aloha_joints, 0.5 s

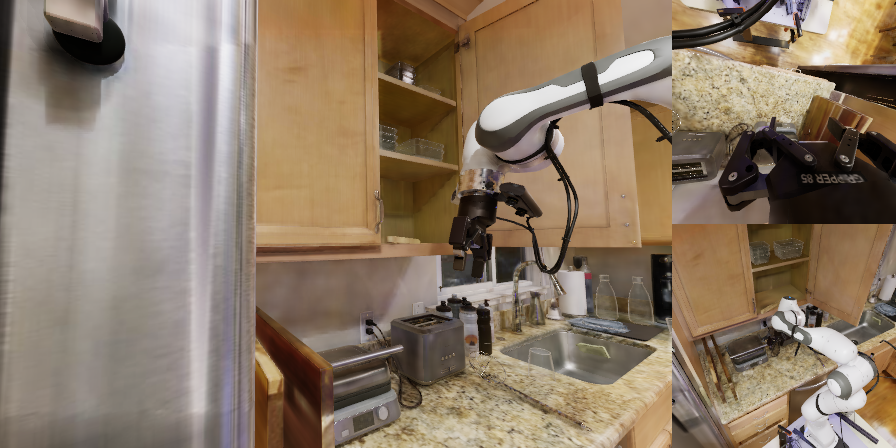R joints 3 -31 -7 -128 11 100 -10, 402 14 444, 5 25 -97, -7 97 25, 88. Camera 120 578 514, 79 -61 7, -62 -79 -1
[0.044, -0.545, -0.130, -2.238, 0.189, 1.744, -0.171, 1.00]

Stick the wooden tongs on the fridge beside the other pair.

[-0.045, -0.370, -0.093, -1.921, 0.050, 1.784, 0.081, 1.00]
